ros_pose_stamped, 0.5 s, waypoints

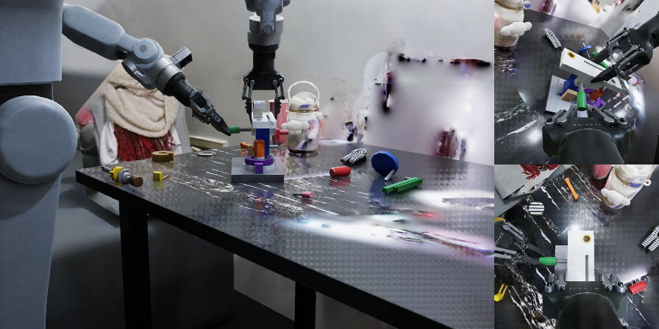R 564 -26 126, 16 20 -97, 79 -61 0, 54. L 507 41 98, 35 -73 -59, -52 -67 52, 19. Camera -278 -1018 304, 61 76 -22, 78 -62 0
right_pose: {position: {x: 0.5636, y: -0.0257, z: 0.1264}, orientation: {x: -0.890, y: -0.438, z: -0.116, w: 0.055}}
right_gripper: {position: 0.0540}
left_pose: {position: {x: 0.5070, y: 0.0405, z: 0.0976}, orientation: {x: 0.871, y: -0.186, z: 0.278, w: 0.360}}
left_gripper: {position: 0.0192}

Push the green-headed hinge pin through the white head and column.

right_pose: {position: {x: 0.5636, y: -0.0257, z: 0.1263}, orientation: {x: -0.890, y: -0.438, z: -0.116, w: 0.055}}
right_gripper: {position: 0.0135}
left_pose: {position: {x: 0.5232, y: 0.0278, z: 0.0976}, orientation: {x: 0.871, y: -0.185, z: 0.278, w: 0.361}}
left_gripper: {position: 0.0000}
